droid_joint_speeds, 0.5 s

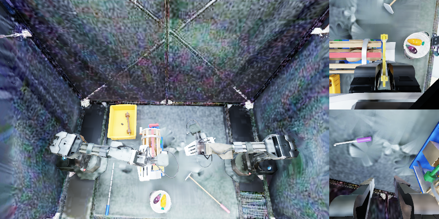R joints 2 -13 13 -19 84 73, 54 -154 240, 33 11 -94, -35 94 -1, 30. L joints -12 0 -13 4 88 -16, -62 72 295, 1 -26 -97, -100 -7 0, 5. Camera -225 -6 1236, 45 2 -89, 2 -100 -1

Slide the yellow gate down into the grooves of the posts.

[0.00, 0.00, 0.00, 0.00, 0.00, 0.00, 0.53, -0.01, -0.01, 0.08, 0.00, -0.07, -0.01, 1.00]
